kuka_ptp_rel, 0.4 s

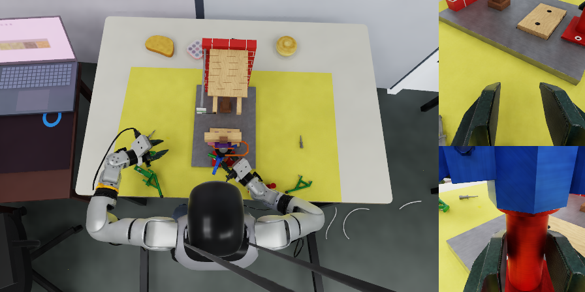R joints -23 -53 65 -14 36 -25 -20, 261 -22 61, 73 68 -4, 68 -73 1, 28. L joints -14 72 -15 5 -51 1 -53, 286 181 78, 46 -78 -43, -86 -51 1, 34. Camera -5 0 1024, 30 -1 -96, 0 -100 1

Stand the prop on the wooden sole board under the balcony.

R: PTP_REL {A1 -0.06, A2 -0.04, A3 0.25, A4 -0.62, A5 -0.10, A6 0.48, A7 -0.92}
R: GRIP(0.0)
L: GRIP(32.6)
